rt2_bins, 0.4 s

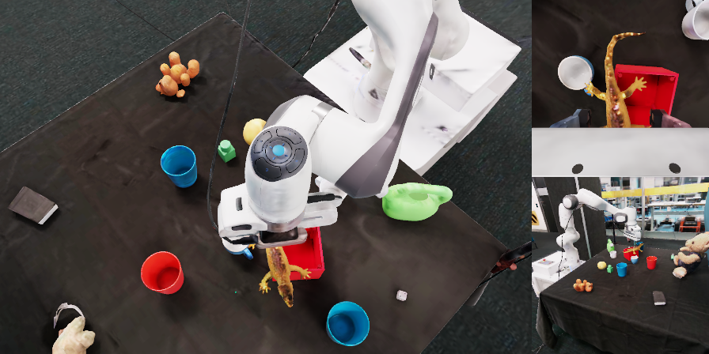R 563 153 162, -1 1 -100, -82 57 1, 65. Camera 739 318 851, -30 -33 -89, -74 67 0

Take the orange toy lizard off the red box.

0 132 136 120 127 128 140 55
